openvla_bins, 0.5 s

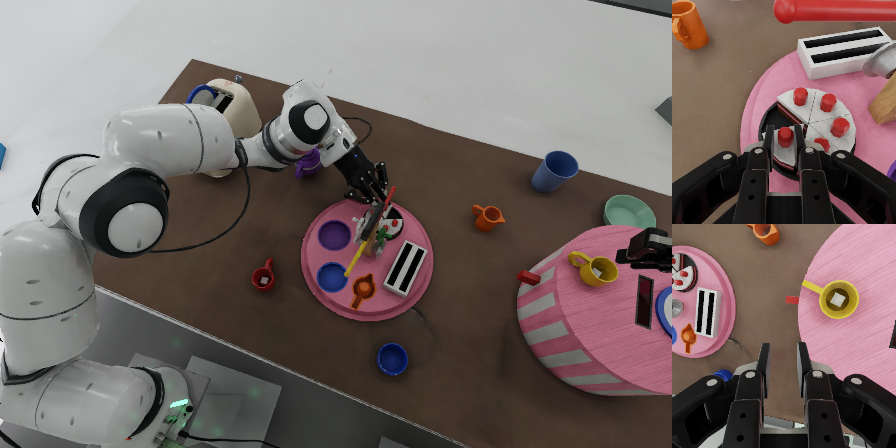R 438 52 537, -15 15 98, 93 36 8, 23. L 118 -50 912, 60 75 28, -68 67 -31, 20. Camera 859, -1 -43 -90

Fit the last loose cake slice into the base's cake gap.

170 129 114 101 122 157 68 102 107 113 124 118 119 59
